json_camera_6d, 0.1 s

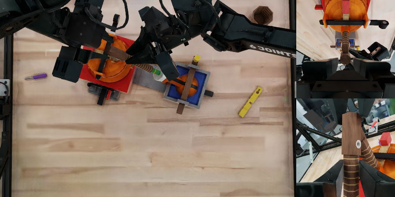R -42 -96 662, -88 42 21, -26 -81 52, 18. L -91 -109 616, 62 22 75, 29 -96 4, 31. Camera 865, -1 -4 -100
{"right": {"position": [-0.042, -0.096, 0.662], "rotation": [-0.389, -0.408, -0.826, -0.263, -0.810, 0.524], "gripper": 0.018}, "left": {"position": [-0.091, -0.109, 0.616], "rotation": [-0.726, -0.195, 0.659, 0.292, -0.956, 0.038], "gripper": 0.031}}

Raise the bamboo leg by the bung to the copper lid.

{"right": {"position": [-0.042, -0.096, 0.662], "rotation": [-0.389, -0.408, -0.826, -0.263, -0.810, 0.524], "gripper": 0.000}, "left": {"position": [-0.102, -0.112, 0.604], "rotation": [-0.725, -0.198, 0.660, 0.293, -0.955, 0.036], "gripper": 0.032}}
